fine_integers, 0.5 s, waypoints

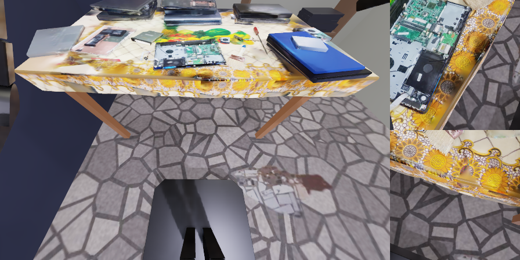R 498 -288 250, 60 23 -77, 35 -94 0, 99. L 616 219 246, 37 -66 -65, -87 -49 1, 99. Base. Camera 219 27 295, 50 0 -87, 1 -100 0
49795,-28850,24982,-27979,-4981,-10132,9910,61593,21916,24592,21813,-12635,10005,9901,0,0,0

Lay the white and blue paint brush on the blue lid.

49800,-28828,24983,-27979,-4981,-10134,9899,61593,21916,24591,21819,-12656,9981,9901,1820,1662,-74
